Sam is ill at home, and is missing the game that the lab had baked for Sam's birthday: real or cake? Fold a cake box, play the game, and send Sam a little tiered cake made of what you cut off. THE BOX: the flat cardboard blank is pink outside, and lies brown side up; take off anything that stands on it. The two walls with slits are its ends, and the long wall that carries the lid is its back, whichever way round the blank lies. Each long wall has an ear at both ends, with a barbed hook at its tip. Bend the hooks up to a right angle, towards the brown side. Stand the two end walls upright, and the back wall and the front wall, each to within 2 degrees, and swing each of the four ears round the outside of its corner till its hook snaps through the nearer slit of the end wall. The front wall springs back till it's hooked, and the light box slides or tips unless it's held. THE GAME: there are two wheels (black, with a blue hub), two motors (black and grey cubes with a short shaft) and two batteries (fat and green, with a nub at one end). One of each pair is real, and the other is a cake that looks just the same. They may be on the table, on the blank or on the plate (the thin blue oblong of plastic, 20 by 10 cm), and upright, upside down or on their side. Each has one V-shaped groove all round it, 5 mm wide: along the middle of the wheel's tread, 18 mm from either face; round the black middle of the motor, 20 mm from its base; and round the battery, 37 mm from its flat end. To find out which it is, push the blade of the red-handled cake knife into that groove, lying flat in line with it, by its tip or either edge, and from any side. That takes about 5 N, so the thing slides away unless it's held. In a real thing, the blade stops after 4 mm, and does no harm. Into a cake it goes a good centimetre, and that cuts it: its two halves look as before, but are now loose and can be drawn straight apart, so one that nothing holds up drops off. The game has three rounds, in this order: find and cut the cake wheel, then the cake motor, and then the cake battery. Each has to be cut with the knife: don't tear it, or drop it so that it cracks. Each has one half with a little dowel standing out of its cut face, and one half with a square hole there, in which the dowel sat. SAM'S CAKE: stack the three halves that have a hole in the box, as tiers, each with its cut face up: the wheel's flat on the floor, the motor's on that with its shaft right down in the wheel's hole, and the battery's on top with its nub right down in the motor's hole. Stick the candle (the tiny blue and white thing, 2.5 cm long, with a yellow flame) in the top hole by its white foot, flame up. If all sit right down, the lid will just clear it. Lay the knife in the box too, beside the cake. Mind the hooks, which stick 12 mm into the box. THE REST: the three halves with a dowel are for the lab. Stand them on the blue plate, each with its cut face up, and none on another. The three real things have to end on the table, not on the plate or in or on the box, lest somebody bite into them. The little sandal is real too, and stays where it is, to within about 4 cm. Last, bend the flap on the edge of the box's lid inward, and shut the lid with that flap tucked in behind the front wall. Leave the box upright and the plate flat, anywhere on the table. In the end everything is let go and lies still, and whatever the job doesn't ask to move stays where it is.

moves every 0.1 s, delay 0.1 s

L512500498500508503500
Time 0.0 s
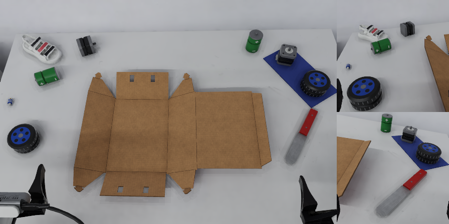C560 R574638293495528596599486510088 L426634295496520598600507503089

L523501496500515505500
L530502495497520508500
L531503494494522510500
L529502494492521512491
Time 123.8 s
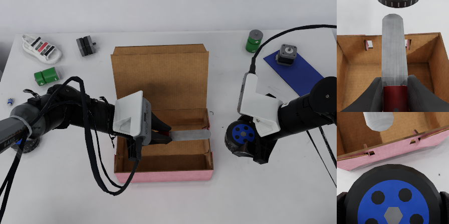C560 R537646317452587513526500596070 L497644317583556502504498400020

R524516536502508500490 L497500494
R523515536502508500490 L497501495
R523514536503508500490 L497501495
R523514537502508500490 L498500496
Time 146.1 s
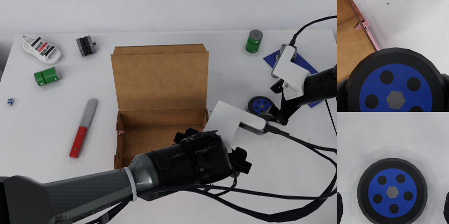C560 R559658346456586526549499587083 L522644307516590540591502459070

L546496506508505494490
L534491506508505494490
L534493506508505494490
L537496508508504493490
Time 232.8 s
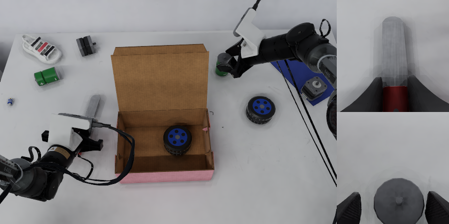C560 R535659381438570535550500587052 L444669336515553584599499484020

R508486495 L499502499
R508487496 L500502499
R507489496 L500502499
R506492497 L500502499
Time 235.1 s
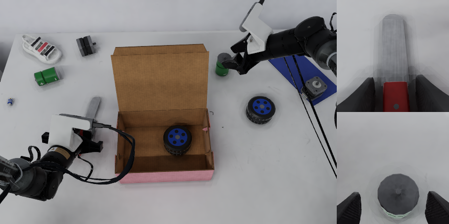C560 R537654379438570535550501587052 L444671335514556582599499484033

L500492502
L500493502
L501495502
L501497501
hold
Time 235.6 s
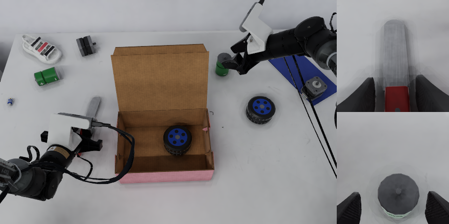C560 R537654379438570535550501587052 L443669336514554583599499484033

L500491495
L499483489
L498479485
L497480483
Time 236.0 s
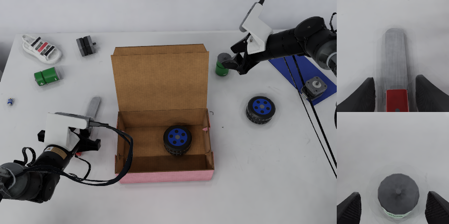C560 R537655379438570535550501587052 L443665334514552584599499484033

L491484496496502508500
L485488510493503515500
L480491521491505521500
L479492526490507523500
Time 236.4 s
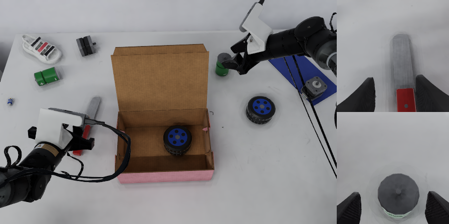C560 R537655379438570535550501587052 L440658334511556582598507482033

L478494526488508522506
L478495526487509521506
L478498525485509520507
L477500523484510520505
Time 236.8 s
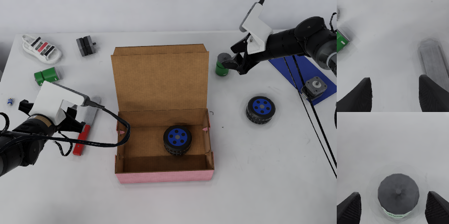C560 R537655379438570535550501587052 L434654343503566575592527472040

L477501522482510519507
L476502522482511518500
L477502521481512516506
L478502520481511514500
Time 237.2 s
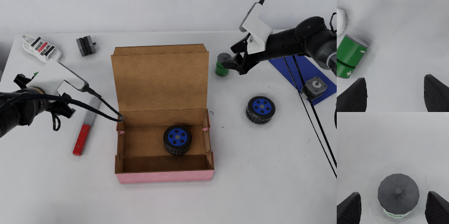C560 R537655379438570535550501587052 L427653352497577564580540455048

L478501519480512513506
L477501518480512512500
L476501518479514512506
L477500515480514511500
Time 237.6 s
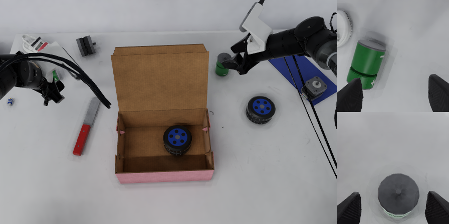C560 R537655379438570535550501587052 L420654361493587549566541437056

L483499507485510508500
L485498503487508506500
L485497503488507505500
L484496503488507505500
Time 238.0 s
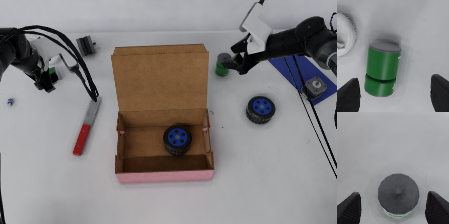C560 R537655379438570535550501587052 L416655367492592538554536424058

L486495500489506505500
L489495497491504504500
L490494495492503503500
L489493495492503503500
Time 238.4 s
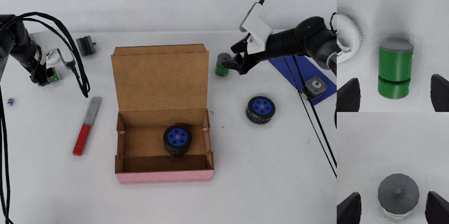C560 R537655379438570535550501587052 L413655371491594532547532418058

L489492495492503503500
L489492495492503503500
L490492494493503503500
L492492491494501502500
